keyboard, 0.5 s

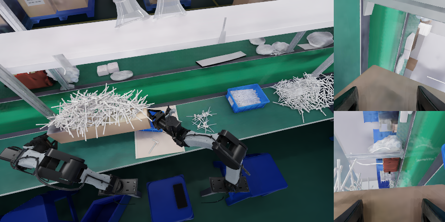R -96 763 452, -73 11 67, 6 99 -9, 55. L -632 800 329, -5 48 88, -26 -85 45, 55. Camera 963, 0 85 53, 100 0 0

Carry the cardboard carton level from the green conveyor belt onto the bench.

R> a98 f13 s51 e2 l1 x1 L> a110 f10 s53 i1 q2 l2 x1
